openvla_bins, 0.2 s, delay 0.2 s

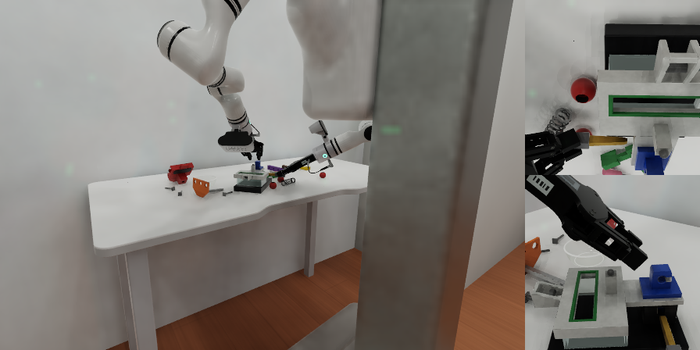R 65 -6 973, -84 42 35, 28 -22 93, 12. L -29 -65 952, 21 51 84, -96 -3 27, 26. Camera 273, 0 -97 -24

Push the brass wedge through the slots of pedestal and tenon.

128 128 128 128 128 128 0 128 128 128 128 128 128 107
